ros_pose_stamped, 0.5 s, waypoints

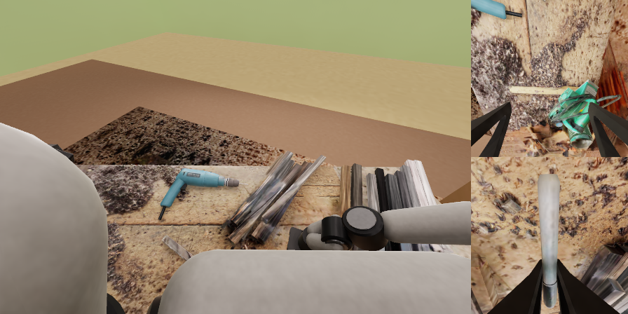R 230 -133 92, -1 -1 -100, 35 94 -1, 15. L 280 469 347, 0 1 -100, -100 1 0, 89. Base. Camera 64 58 665, 71 0 -70, 1 -100 0
right_pose: {position: {x: 0.2303, y: -0.1331, z: 0.0918}, orientation: {x: -0.177, y: -0.984, z: 0.005, w: 0.003}}
right_gripper: {position: 0.0147}
left_pose: {position: {x: 0.2802, y: 0.4692, z: 0.3472}, orientation: {x: -0.703, y: 0.711, z: 0.002, w: 0.003}}
left_gripper: {position: 0.0889}
base: {forward: 0.0000, left: 0.0000, turn_left: 0.000}

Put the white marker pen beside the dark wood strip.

right_pose: {position: {x: 0.2269, y: -0.0440, z: 0.0909}, orientation: {x: 0.108, y: -0.994, z: 0.002, w: 0.007}}
right_gripper: {position: 0.0000}
left_pose: {position: {x: 0.2803, y: 0.4691, z: 0.3471}, orientation: {x: -0.703, y: 0.711, z: 0.002, w: 0.003}}
left_gripper: {position: 0.0896}
base: {forward: -0.0002, left: 0.0000, turn_left: 0.000}
